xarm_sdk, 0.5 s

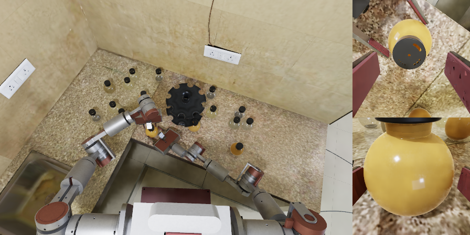R 538 159 41, 60 74 -31, 77 -64 0, 84. L 548 180 138, 0 0 -100, -17 99 0, 61. Camera 39 29 1300, 44 0 -90, 3 -100 2
right.set_servo_cartesian([538.5, 159.1, 40.9, -179.1, -72.2, 49.7])
right.set_gripper_position(850)
left.set_servo_cartesian([547.5, 180.1, 137.5, -179.9, -0.1, -170.4])
left.set_gripper_position(612)

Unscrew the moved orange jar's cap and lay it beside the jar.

right.set_servo_cartesian([544.2, 166.2, 38.9, -178.3, -72.4, 49.0])
left.set_servo_cartesian([547.5, 180.1, 137.5, -179.8, -0.1, -170.4])
left.set_gripper_position(611)
